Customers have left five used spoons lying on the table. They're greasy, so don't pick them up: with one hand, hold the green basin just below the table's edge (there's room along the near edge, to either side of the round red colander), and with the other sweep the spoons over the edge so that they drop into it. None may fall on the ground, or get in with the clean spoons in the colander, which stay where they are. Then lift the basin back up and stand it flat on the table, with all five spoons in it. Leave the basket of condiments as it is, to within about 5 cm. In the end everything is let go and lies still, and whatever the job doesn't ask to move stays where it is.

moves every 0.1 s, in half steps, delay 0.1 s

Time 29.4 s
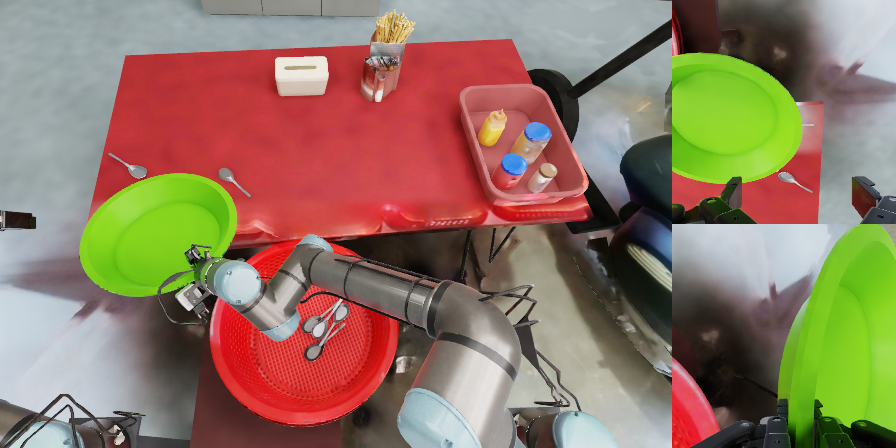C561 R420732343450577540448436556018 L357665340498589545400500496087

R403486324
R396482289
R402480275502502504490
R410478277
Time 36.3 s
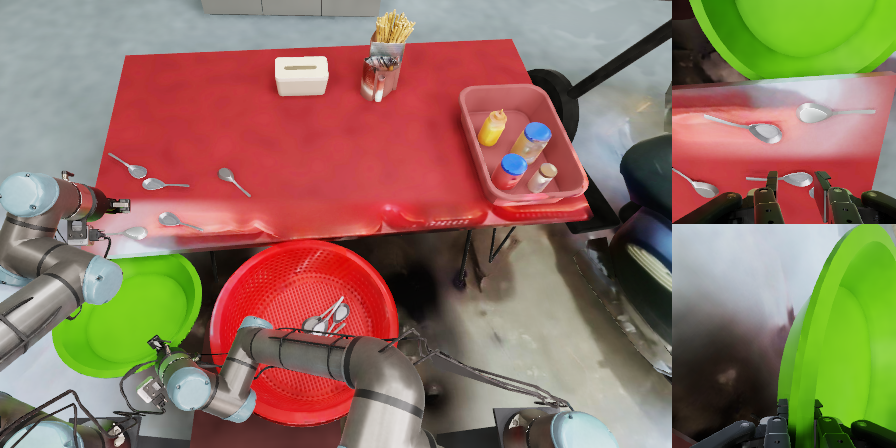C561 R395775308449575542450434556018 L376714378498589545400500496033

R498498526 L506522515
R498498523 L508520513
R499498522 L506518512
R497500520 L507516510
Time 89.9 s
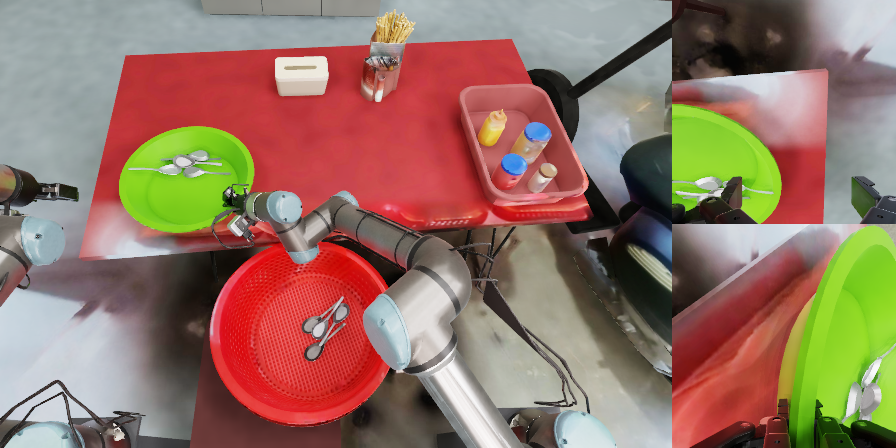C561 R429754405438567541444426537018 L348700376499591542400500498087

R500508500
R500510500
R500510500
R500508500
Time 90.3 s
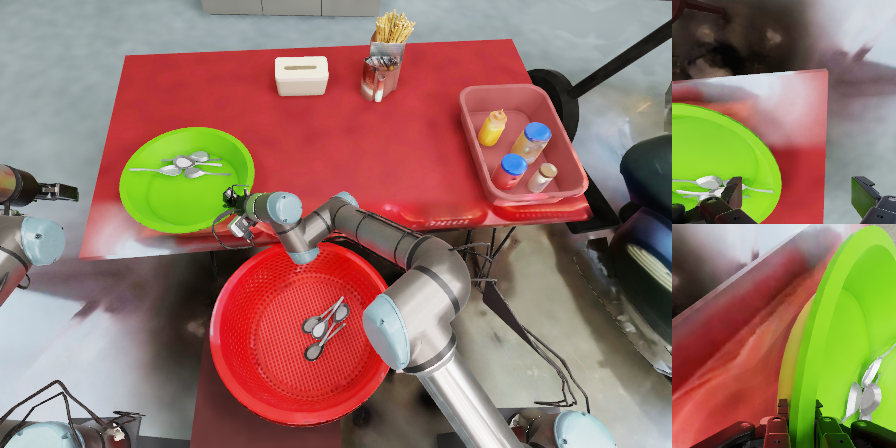C561 R429755405438567541444426537018 L348700376499591542400500498087

R500508500
R500508500
R500510500
R501510498
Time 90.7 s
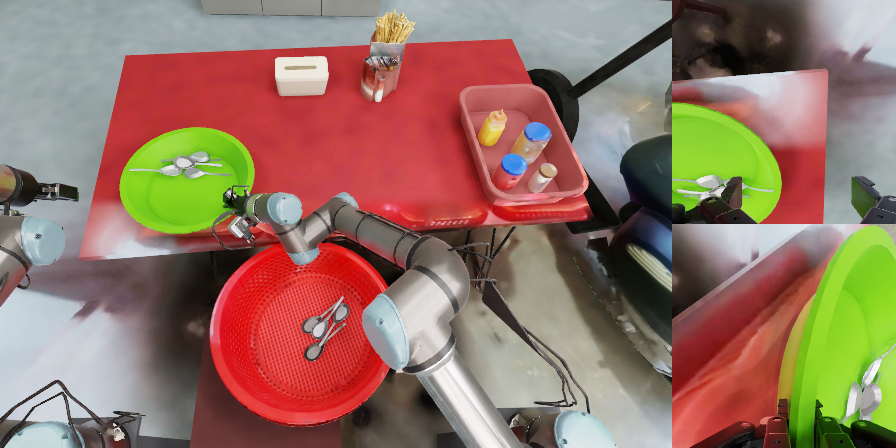C561 R429756405438567541444426537018 L348700376499591542400500498087

R501510498
R501508498
R501508498
R501508498
R501506498
R501506498
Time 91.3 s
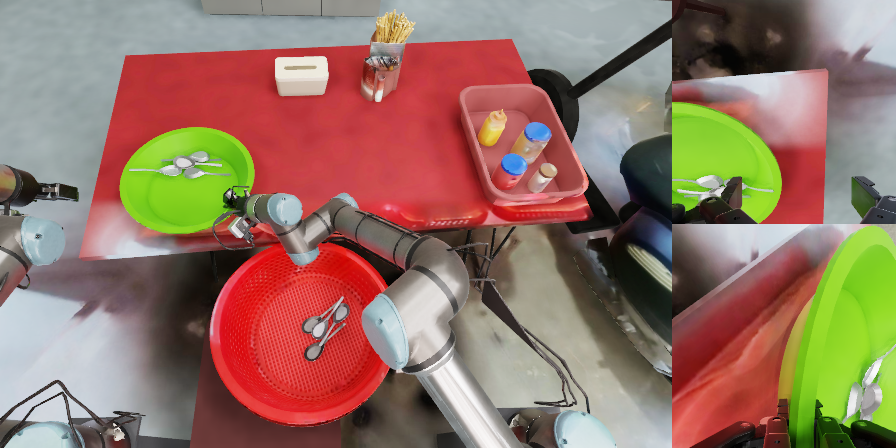C561 R429756405438567541444426537018 L348700376499591542400500498087

R501504498
hold
hold
hold
hold
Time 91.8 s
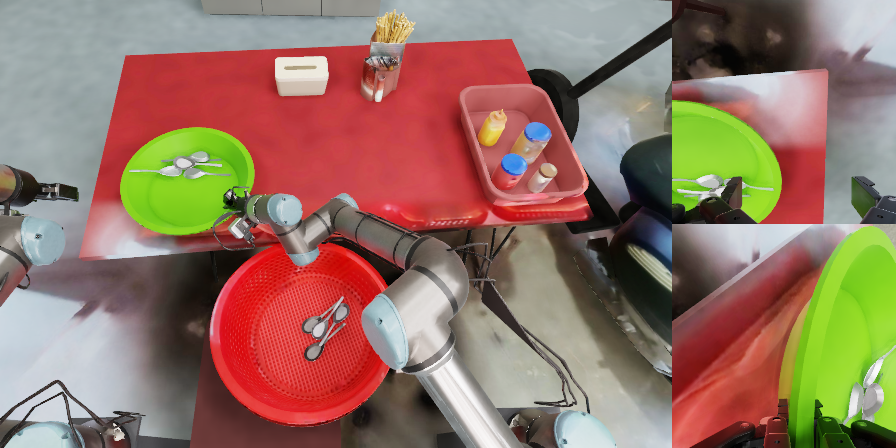C561 R429757405438567541444426537018 L348700376499591542400500498087

R500500500500500500524
R500498500500500500524
R500498500500500500524
R500498500500500500524
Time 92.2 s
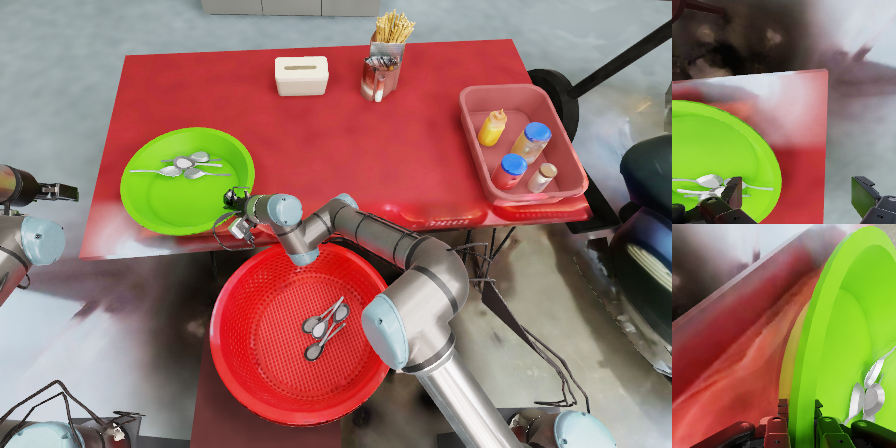C561 R429758404439567541444426538023 L348700376499591542400500498087

R499496502502500501514
R499496502
R499496502
R499496502
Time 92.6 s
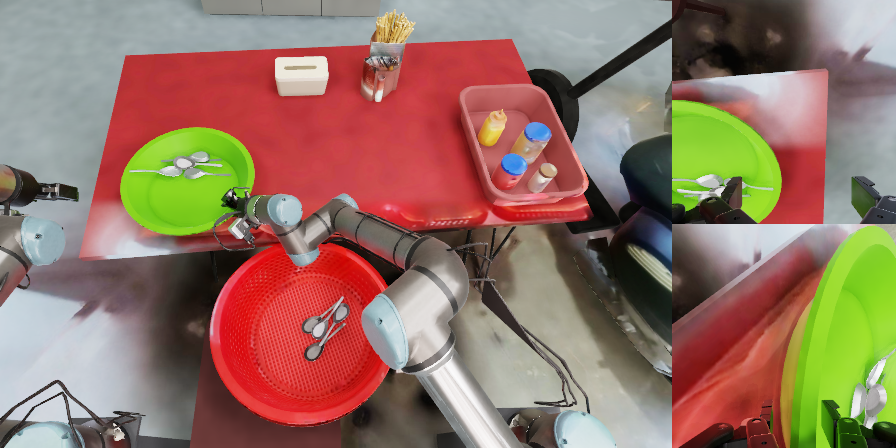C561 R429758404439568541444426538042 L348700376499591542400500498087

R499496502
hold
hold
hold
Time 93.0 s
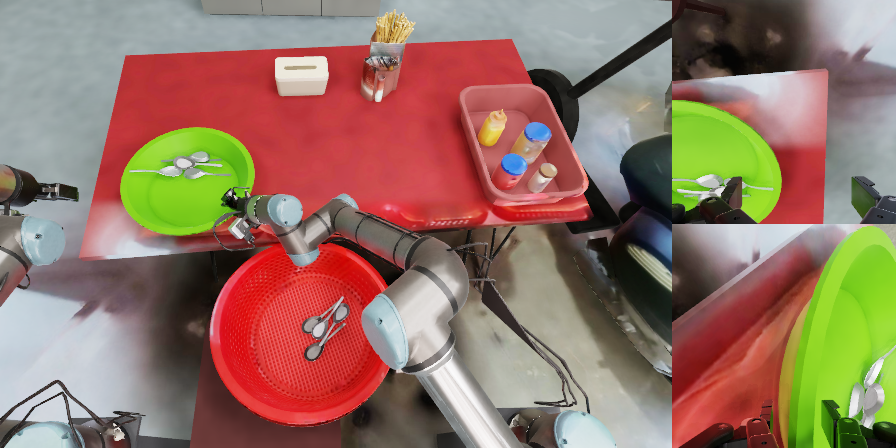C561 R429757405438567541444426537042 L348700376499591542400500498087

R507492498
R513484492
R520476487
R524466485
R526462485
R528462483
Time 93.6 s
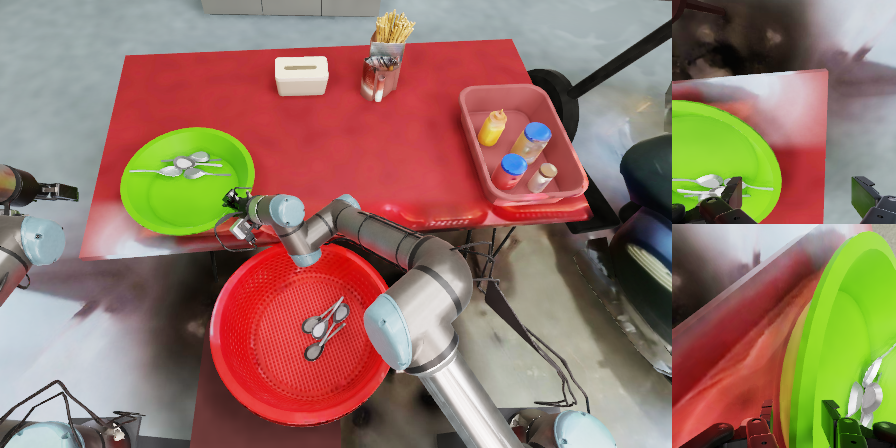C561 R431756403438567541444426537042 L348700376499591542400500498087

R528462483500500500510
R528460483500500500510
R528460483500500500517
R528460483500500500516
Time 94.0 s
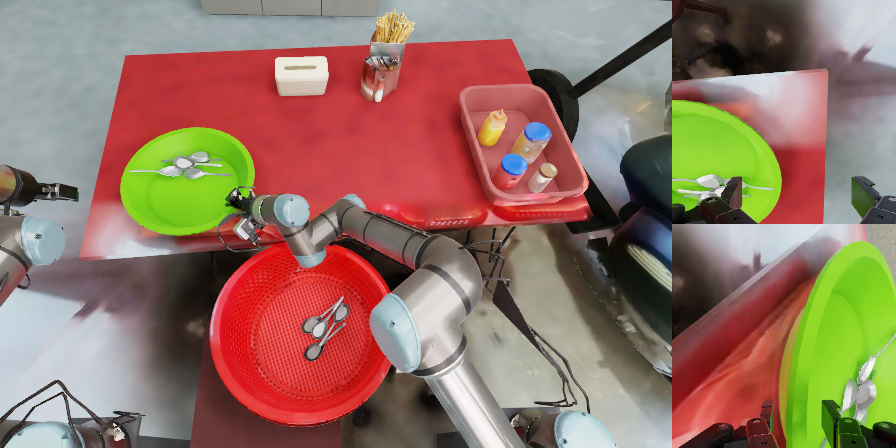C561 R434752401438567541444426537047 L348700376499591542400500498087

R528460483500500500514
R526460485500500500513
R526458485500500500515
R526458485500500500514
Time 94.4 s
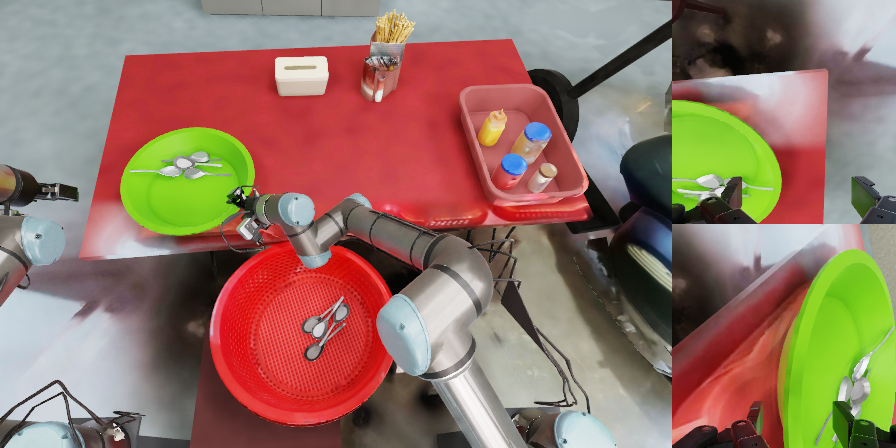C561 R437747399439567541444426537062 L348700376499591542400500498087

R526458485500500500515
R526458485500500500514
R525458484500500500514
R525460484500500500514
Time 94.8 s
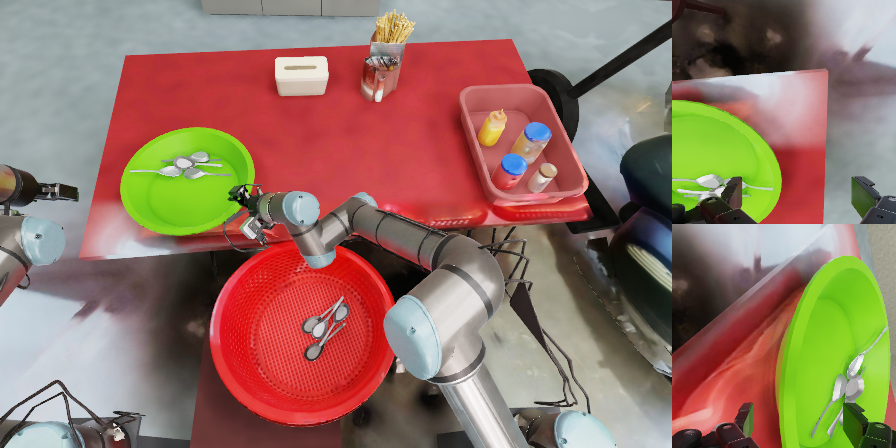C561 R440743397439567541444426537076 L348700376499591542400500498087

R520468487500500500508
R514478491500500500507
R509486494
R506490499
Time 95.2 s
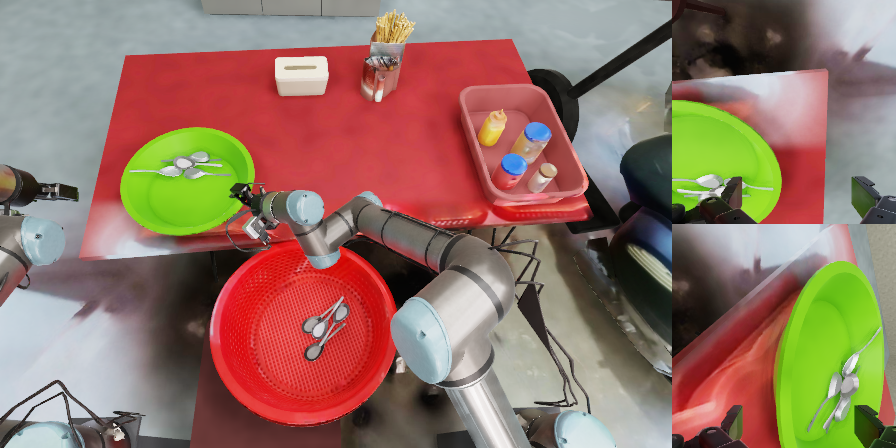C561 R443739395439567541444426537087 L348700376499591542400500498087

R503494500
R502494501
R502496501
R502496501
R502496501
R502496501
R502496501
R502496501
hold
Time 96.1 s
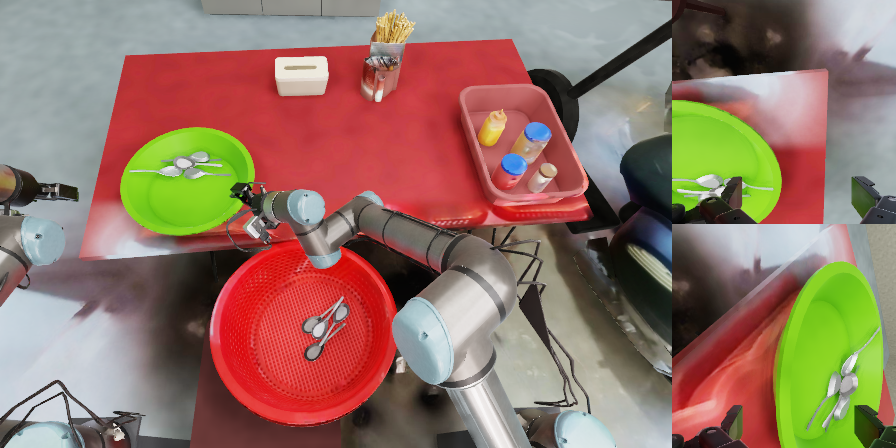C561 R443739395439567541444426537087 L348700376499591542400500498087

hold
hold
hold
hold
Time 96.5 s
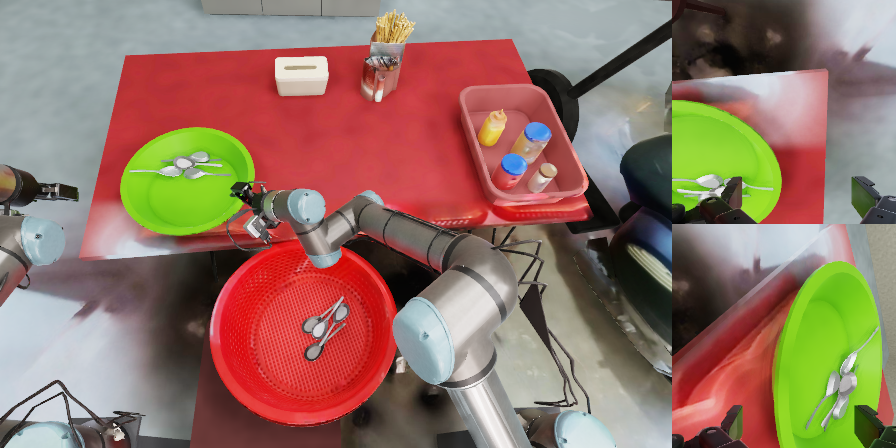C561 R443738396439567541444426537087 L348700376499591542400500498087

hold
hold
hold
hold
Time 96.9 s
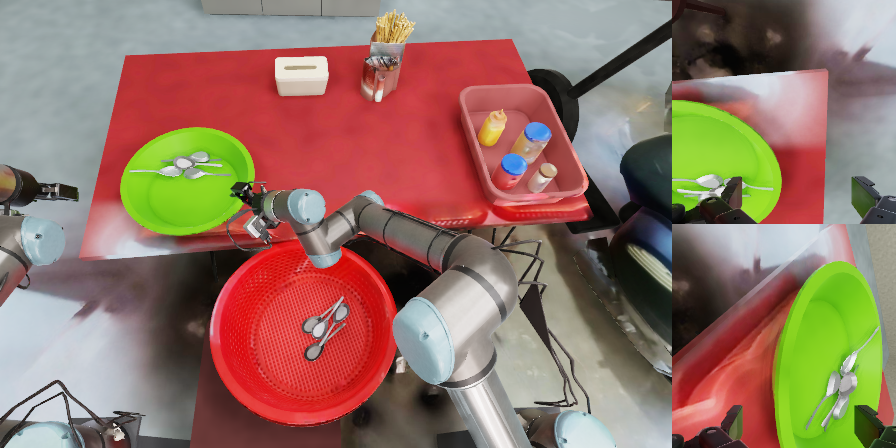C561 R443738396439567541444426537087 L348700376499591542400500498087

hold
hold
hold
hold
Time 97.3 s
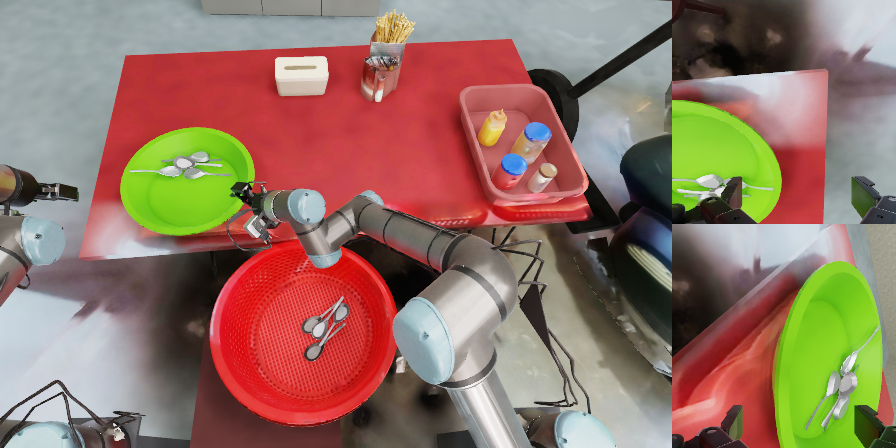C561 R443738396439567541444426537087 L348700376499591542400500498087

hold
hold
hold
hold
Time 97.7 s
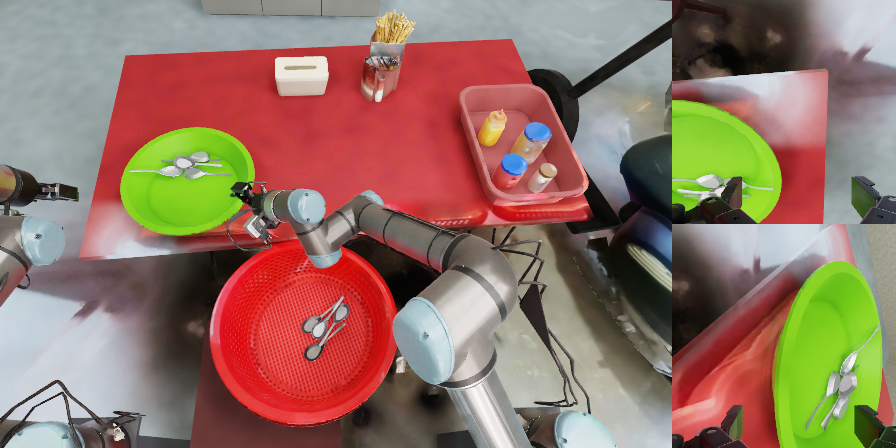C561 R443738396439567541444426537087 L348700376499591542400500498087

done
